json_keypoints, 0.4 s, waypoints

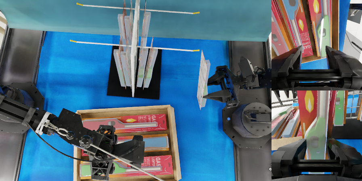R 86 -258 148, -20 96 -20, 97 16 -20, 36. L -161 66 182, -16 -8 -98, -99 3 16, 50. Camera -141 -16 916, 27 1 -96, 6 -100 1
{"right": {"points": [110.4, -372.5, 171.9, 59.0, -262.1, 153.2, 112.9, -253.0, 142.2]}, "left": {"points": [-142.1, 75.8, 300.1, -195.8, 67.3, 187.6, -127.1, 65.5, 176.5]}}

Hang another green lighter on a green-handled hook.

{"right": {"points": [132.2, -356.0, 175.0, 117.3, -236.6, 170.5, 137.3, -235.8, 169.5]}, "left": {"points": [-204.2, 66.3, 269.2, -239.2, 62.0, 149.4, -170.0, 70.9, 149.1]}}
